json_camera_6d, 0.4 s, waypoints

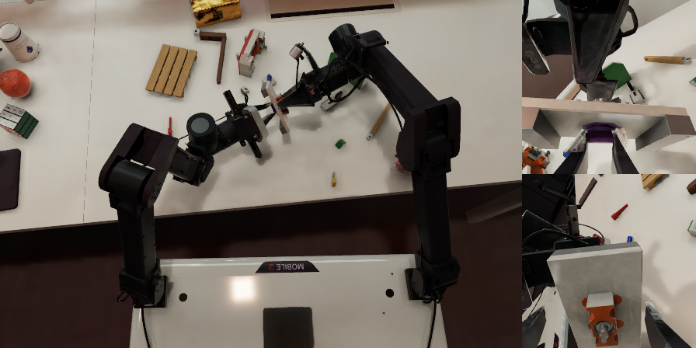R 56 -174 885, -89 37 27, 12 -36 92, 79. L 21 -152 901, 84 -50 23, 44 86 27, 21. Camera 902, -1 -33 -95
{"right": {"position": [0.056, -0.174, 0.885], "rotation": [-0.440, -0.854, -0.278, 0.123, -0.364, 0.923], "gripper": 0.079}, "left": {"position": [0.021, -0.152, 0.901], "rotation": [0.329, 0.129, -0.935, 0.435, 0.858, 0.272], "gripper": 0.021}}

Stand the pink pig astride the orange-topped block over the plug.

{"right": {"position": [0.068, -0.178, 0.887], "rotation": [-0.452, -0.848, -0.277, 0.124, -0.367, 0.922], "gripper": 0.080}, "left": {"position": [0.021, -0.152, 0.901], "rotation": [0.329, 0.132, -0.935, 0.436, 0.857, 0.275], "gripper": 0.000}}
